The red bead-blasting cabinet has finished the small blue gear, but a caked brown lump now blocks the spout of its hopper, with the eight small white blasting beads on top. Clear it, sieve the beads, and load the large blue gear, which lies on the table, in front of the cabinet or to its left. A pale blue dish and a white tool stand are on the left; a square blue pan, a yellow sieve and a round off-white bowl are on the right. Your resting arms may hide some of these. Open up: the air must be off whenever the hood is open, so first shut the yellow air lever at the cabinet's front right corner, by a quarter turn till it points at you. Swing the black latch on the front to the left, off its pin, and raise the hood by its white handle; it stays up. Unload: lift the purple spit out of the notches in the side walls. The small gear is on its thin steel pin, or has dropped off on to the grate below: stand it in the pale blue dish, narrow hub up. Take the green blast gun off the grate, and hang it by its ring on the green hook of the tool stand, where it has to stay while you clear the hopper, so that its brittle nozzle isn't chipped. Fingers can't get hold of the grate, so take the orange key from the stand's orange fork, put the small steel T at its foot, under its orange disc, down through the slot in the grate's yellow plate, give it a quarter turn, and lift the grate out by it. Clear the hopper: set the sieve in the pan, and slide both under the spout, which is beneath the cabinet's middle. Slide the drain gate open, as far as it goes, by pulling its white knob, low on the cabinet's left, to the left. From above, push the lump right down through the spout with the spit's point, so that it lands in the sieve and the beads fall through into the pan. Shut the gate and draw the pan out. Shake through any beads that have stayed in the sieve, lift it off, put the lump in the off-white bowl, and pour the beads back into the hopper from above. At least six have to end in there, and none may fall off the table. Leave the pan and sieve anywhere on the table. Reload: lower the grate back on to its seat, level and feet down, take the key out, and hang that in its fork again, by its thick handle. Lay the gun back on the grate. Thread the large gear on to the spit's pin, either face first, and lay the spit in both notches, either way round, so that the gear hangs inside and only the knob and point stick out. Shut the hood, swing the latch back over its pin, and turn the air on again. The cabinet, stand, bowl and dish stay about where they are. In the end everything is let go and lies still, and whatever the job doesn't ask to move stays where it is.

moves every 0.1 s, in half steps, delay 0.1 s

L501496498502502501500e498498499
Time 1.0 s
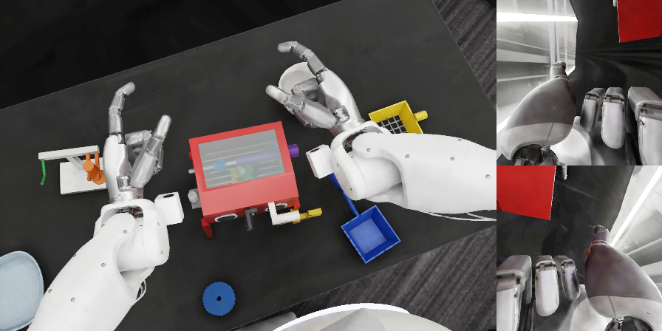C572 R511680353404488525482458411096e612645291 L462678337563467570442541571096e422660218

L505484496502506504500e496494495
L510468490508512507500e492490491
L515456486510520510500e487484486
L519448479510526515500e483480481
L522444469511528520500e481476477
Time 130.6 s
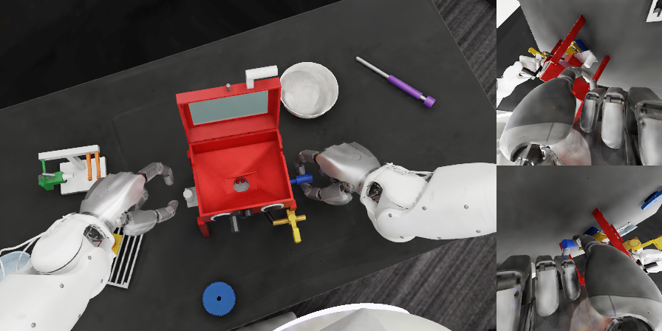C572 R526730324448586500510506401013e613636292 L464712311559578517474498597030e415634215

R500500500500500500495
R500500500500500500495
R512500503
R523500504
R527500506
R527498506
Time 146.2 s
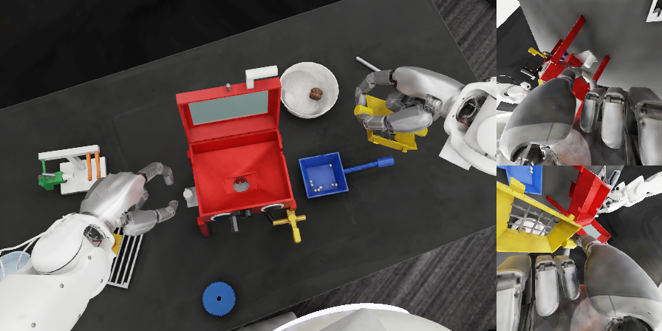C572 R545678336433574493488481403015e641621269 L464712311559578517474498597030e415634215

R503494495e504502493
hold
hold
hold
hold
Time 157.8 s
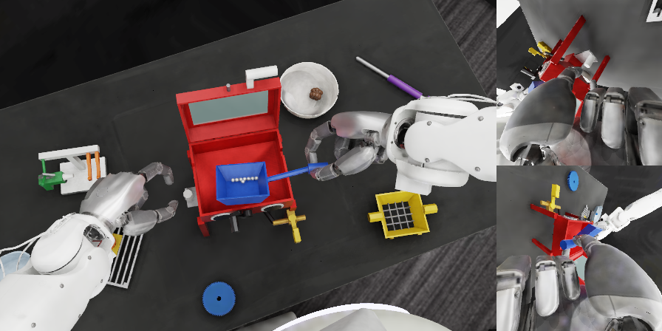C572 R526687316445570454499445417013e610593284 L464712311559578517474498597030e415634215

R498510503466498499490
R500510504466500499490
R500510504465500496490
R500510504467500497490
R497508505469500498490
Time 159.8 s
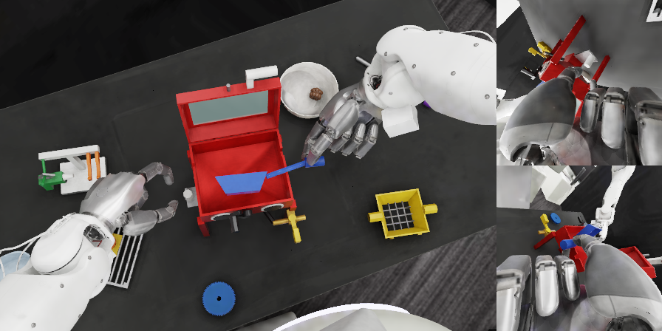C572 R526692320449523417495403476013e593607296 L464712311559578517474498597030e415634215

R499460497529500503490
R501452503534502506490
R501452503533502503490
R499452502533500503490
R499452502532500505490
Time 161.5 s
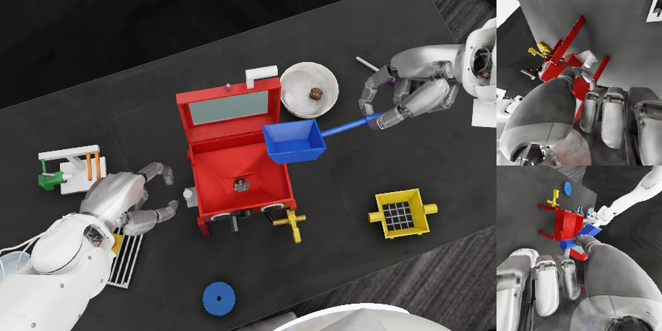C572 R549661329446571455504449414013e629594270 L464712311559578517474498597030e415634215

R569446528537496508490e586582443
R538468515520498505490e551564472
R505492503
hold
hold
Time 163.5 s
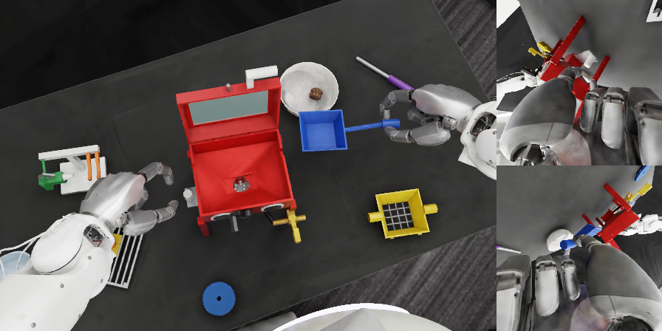C572 R564713342440580497502498400013e629617281 L464712311559578517474498597030e415634215

R509570457512488500490e490538513
R507556460509488501490e492534509
R506538466506492501490e494524506
R502522480e496512502
R500508493e499506502
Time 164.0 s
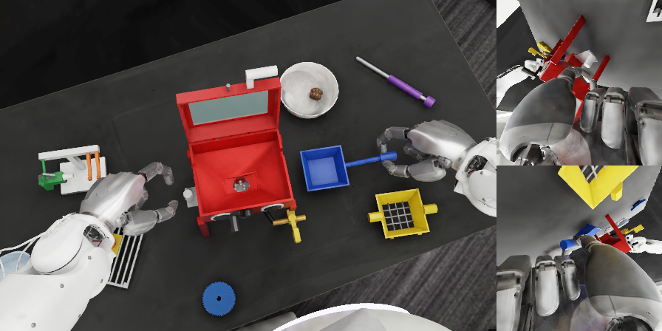C572 R566726333440580498510505401013e627625284 L464712311559578517474498597030e415634215

hold
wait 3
R500508500500498500490
R500516500499496502490
R498516499496496502490
R499516497495496504490
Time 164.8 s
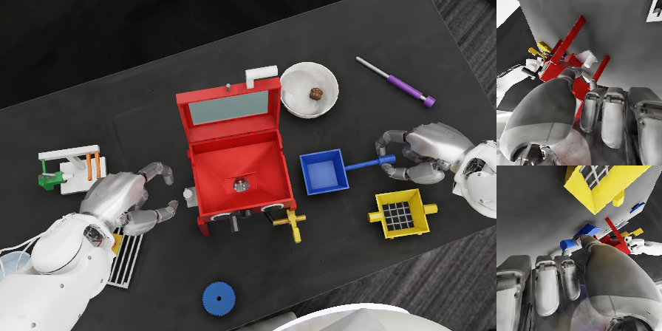C572 R566728333439579496512504401013e626628285 L464712311559578517474498597030e415634215

R499510497496496502520e506516494
R499504497498498499520e508508493
R502502501500502500513
hold
hold
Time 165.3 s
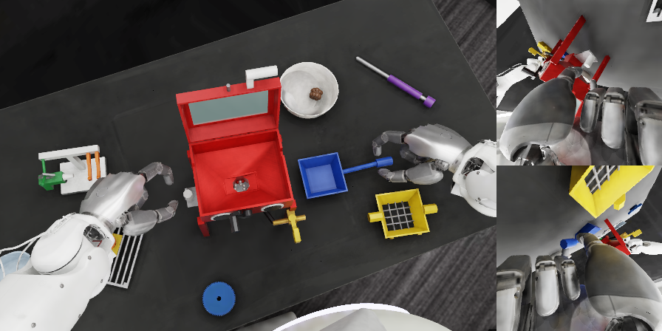C572 R566730333438579494513503401029e628628283 L464712311559578517474498597030e415634215

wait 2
R512454500
R521408500
R513440505
R502488504
hold
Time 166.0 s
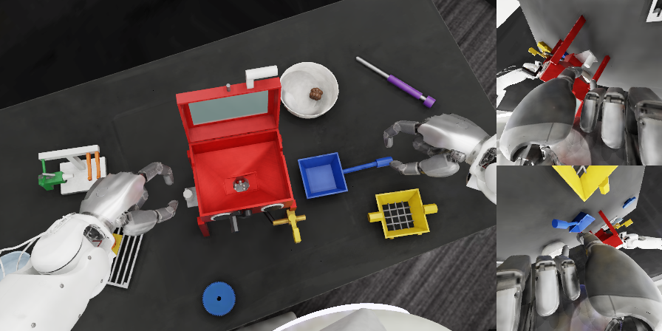C572 R569718333438578495513504401029e634623278 L464712311559578517474498597030e415633213

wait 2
L464474482503506515500
L430446462504512530500
L416436458505512535500
L417436459506514534500
L455464479503508518500
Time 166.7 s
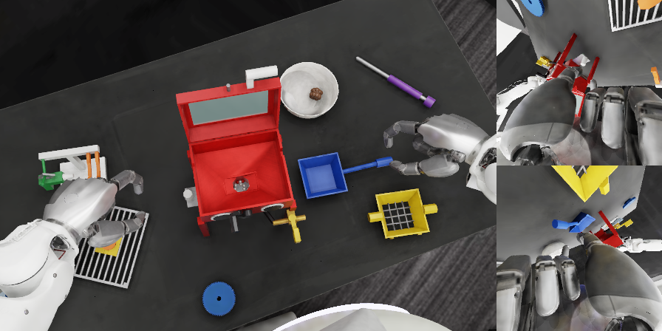C572 R569718333438578494513503401029e634623278 L448700302540590515486490599030e412626203

L489492496
L501500498
hold
hold
L497506498500500504500e500500500
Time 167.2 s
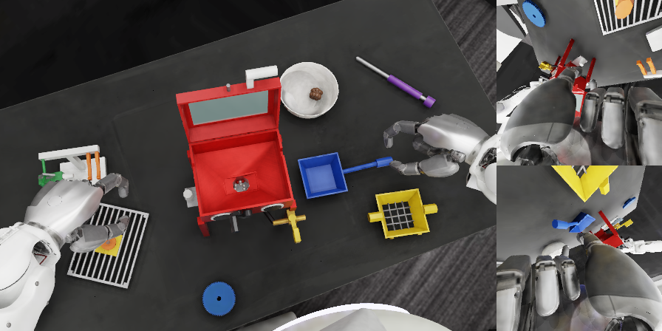C572 R569718333438578494513503401029e634623278 L447699301538591515487489599030e412624199

L493520492499504513500e501496503
L488536484497508526500e502492508
L480546482499512538500e503490511
L473550480500516548500e505486512
L468546479502520552500e505484515
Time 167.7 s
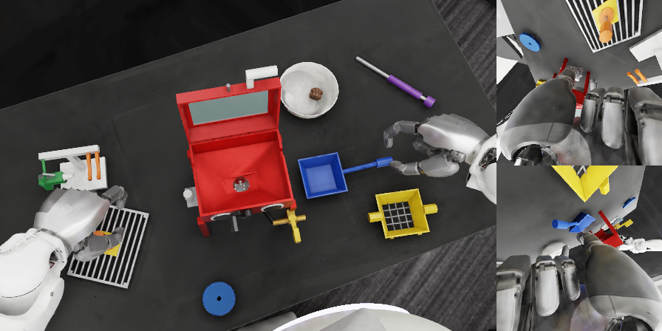C572 R569718333438578494513503401029e634623278 L441709297511599512499488599030e412622201

L465538480504522553500e505482515
L465526485508524551500e506482513
L468518491510526547500e506482513
L477510496511524541500e506484513
L485502498511520534500e506486510
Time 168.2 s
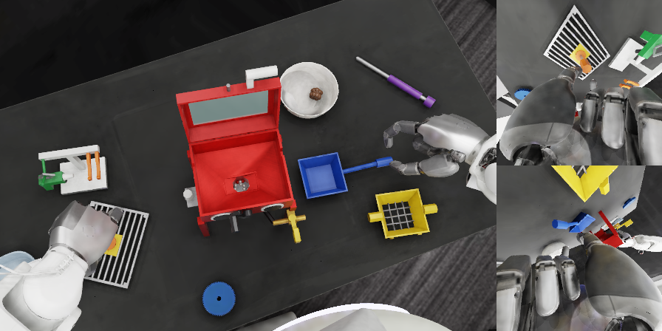C572 R569718333438578494513503401029e634623278 L432716293468592522528487595030e414618204

L489500498508516526500e505488507
L496500500504510514500e502494504
Le500498500
hold
hold
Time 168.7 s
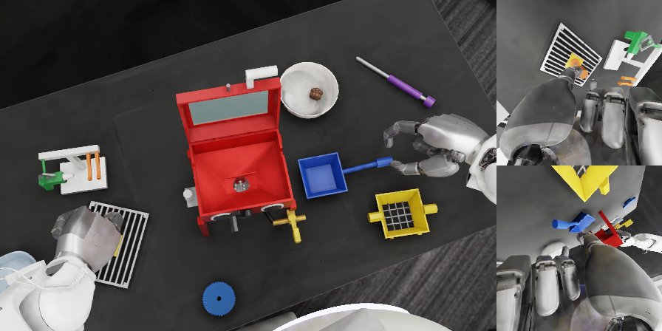C572 R569718333438578494513503401029e634623278 L431716293459587528536487592030e414616206

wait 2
L501508498
L501518498
L500520500
L500520500
L500520500e508498523
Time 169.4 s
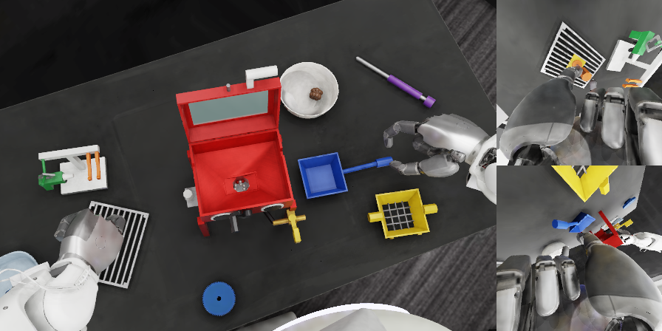C572 R569718333438578494513503401029e634623278 L431721293459587528537488592030e415618208

L500520500e509498524
L499510502502500501476
L500502500500498500476
L500500500500498500491
L500500500500500500491
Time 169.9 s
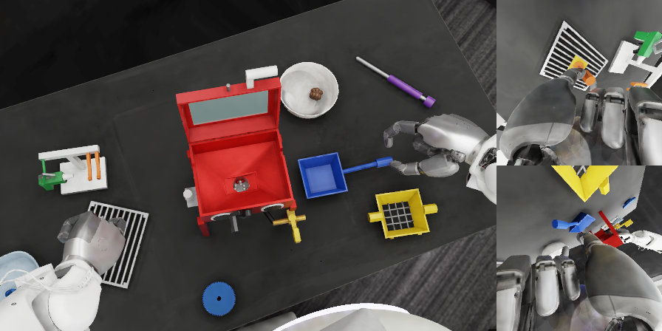C572 R569718333438578494513503401029e634623278 L431723293459587527536488592018e415618211

L499500502500500500491
L500500500500492500490
L500500500501484498490
L499492502501490498490
L500484500
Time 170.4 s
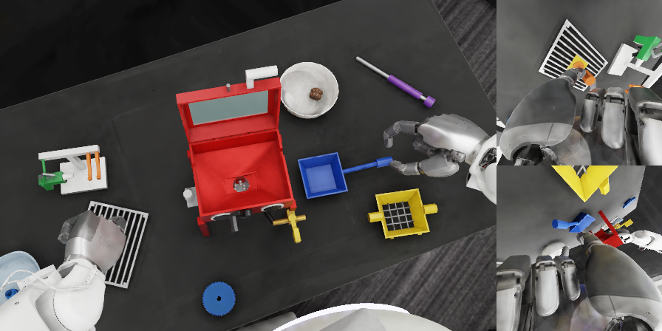C572 R569718333438578494513503401029e634623278 L431723293458587525530487595018e415617209

L500442500500502500490
L500406500
L503398499502516501490
L507402495502532501490
L506400497502536501490
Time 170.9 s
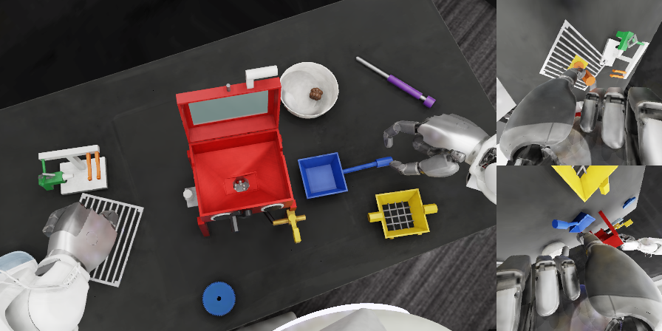C572 R569718333438578494513503401029e634623278 L432701292461587530542488590018e415609199

L507400495500536500490
L504444498500518500490
L497486501
hold
hold
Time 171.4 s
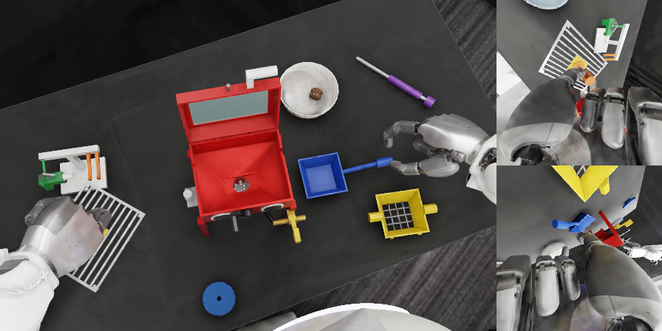C572 R569718333438578494513503401029e634623278 L433688291466587536556488582018e417603191

hold
hold
L508492509503506499490e503494506
L533470526503520499490e513476526
L569444544500536500490e527456550
L607430555499550502490e541446570
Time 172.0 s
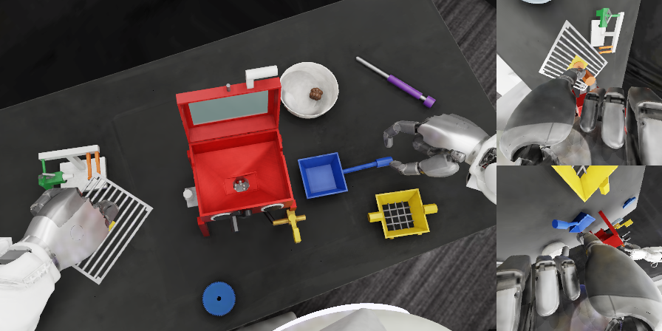C572 R569718333438578494513503401029e634623278 L441681297473587542567486573018e420599197

L636426553499560502490e555442580
L653434539499566502490e563448580
L652446525499562502490e562458573
L626464510499550502490e555470557
L578482501499532502490e534484533
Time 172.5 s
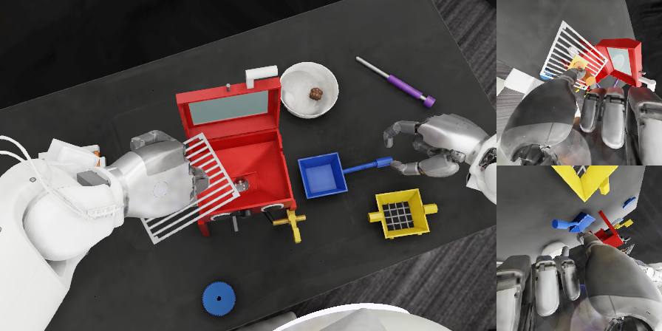C572 R569718333438578494513503401029e634623278 L479665306498587550596487526018e433587214

L531494499500512500490e514494512
L505500499
hold
hold
hold
